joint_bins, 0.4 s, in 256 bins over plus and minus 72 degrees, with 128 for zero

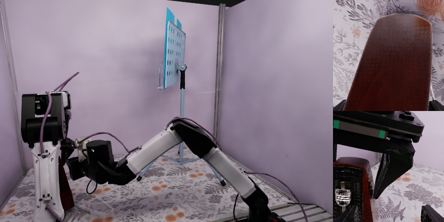R joints 74 134 97 34 43 1, 297 267 205, 87 50 -5, 50 -87 2, 42. L joints 1 110 106 -90 -11 -29, 343 342 183, -6 19 -98, 48 -85 -20, 52. Camera -486 170 531, 93 -30 -20, -31 -95 0

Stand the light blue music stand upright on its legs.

122 106 101 134 147 128 150 128 122 118 137 129 158 113
